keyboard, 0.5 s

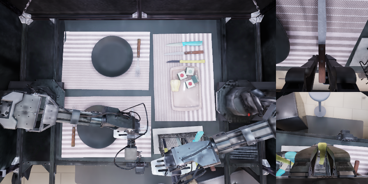R 115 682 -261, 3 86 -50, -100 -2 -9, 10. L -34 806 -151, 0 93 -38, 100 1 4, 13. Camera 863, -1 100 6, 100 1 0

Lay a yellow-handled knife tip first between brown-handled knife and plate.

R> d1 r104 w6 k10 l2 x10 L> a1 f33 s11 i14 x13
